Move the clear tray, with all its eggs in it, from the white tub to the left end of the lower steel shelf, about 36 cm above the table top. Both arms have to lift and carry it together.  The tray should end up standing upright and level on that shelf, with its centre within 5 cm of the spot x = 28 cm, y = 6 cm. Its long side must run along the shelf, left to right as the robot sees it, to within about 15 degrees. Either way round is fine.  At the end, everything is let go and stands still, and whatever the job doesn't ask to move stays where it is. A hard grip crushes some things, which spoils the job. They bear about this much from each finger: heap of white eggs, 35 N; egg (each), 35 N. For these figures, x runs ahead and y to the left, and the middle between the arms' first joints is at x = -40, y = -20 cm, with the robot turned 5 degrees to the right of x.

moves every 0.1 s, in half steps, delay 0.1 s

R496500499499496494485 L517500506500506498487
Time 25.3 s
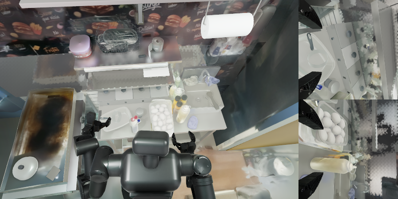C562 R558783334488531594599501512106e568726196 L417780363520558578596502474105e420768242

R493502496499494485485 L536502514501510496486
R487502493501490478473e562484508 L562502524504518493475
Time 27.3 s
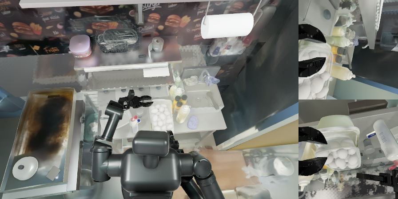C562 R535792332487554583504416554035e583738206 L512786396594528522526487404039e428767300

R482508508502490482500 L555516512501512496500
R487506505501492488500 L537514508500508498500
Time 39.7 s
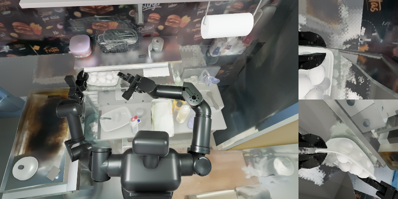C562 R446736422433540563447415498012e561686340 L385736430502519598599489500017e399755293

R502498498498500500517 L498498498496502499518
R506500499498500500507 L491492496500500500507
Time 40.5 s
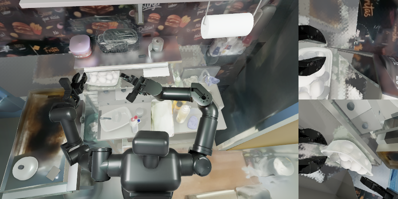C562 R456732413432540562447415497029e574683338 L383728415505519598599487498035e396755287

R552498469 L477478429
R547500474 L479482438
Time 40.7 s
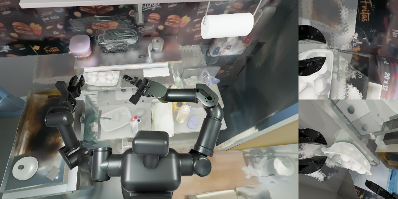C562 R461731410432540562447415497029e580682336 L381725408504519598599488498035e395756283

R535504483 L485492456
R527506492 L488496471
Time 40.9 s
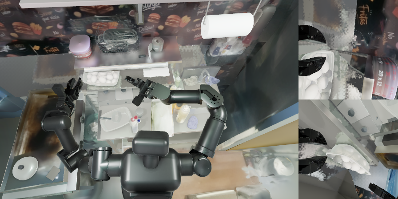C562 R464730407432540562447415497029e583681335 L380724403504519598599488498035e395756281

R515506497 L493500486
R509506504 L495500495
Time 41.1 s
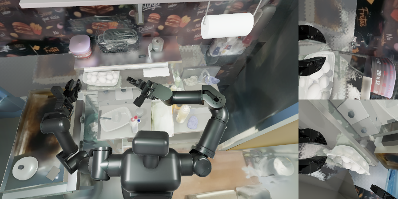C562 R465731406432540562447415497029e585681334 L379723401504519598599488499035e395756279

R505506505
R505506505
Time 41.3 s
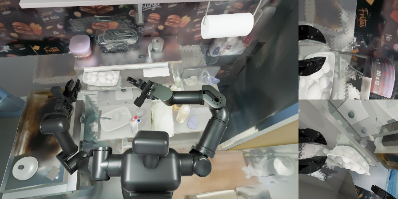C562 R465731406432540562447415497029e585681334 L379723401504519598599488498035e394756279

R505506505
R505506505
R505504505
R503504503
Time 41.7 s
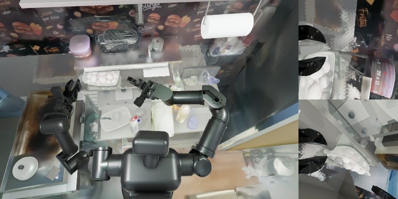C562 R466731407433541562447415498029e585681334 L379723401504519598599488499035e394756279

hold
hold
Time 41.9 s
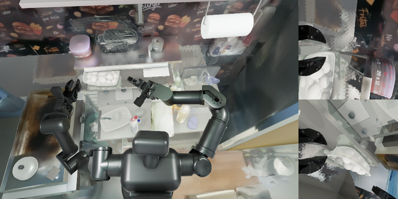C562 R466731407433541562447415498029e585681334 L379724401504519598599488499035e394756279

hold
hold
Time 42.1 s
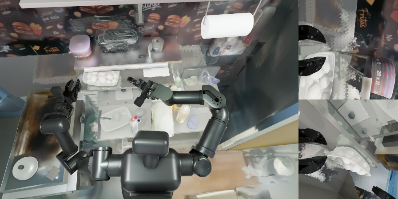C562 R466731407433541562447415498029e585681334 L379724401504519598599488499035e394756279

hold
hold
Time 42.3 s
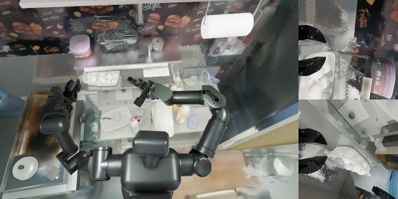C562 R466731407433541562447415498029e585681334 L379724401504519598599488499035e394756279

hold
hold
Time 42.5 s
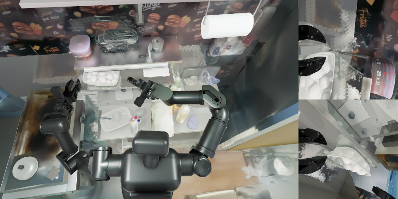C562 R466731407433541562447415498029e585681334 L379724401504519598599488499035e394756279

hold
hold
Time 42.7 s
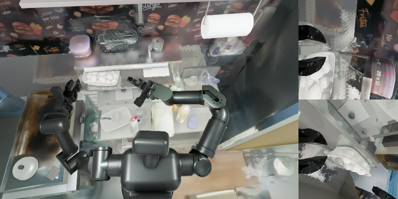C562 R466731407433541562447415498029e585681334 L379724401504519598599488499035e394756279

hold
hold
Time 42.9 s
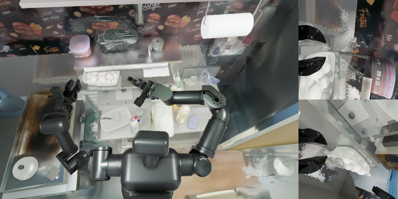C562 R466731407433541562447415498029e585681334 L379724401504519598599488499035e394756279

hold
hold
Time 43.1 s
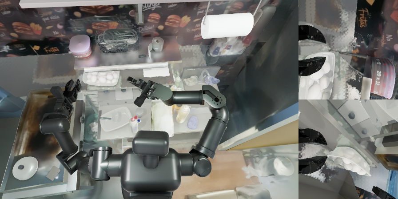C562 R466731407433541562447415498029e585681334 L379724401504519598599488499035e394756279

done
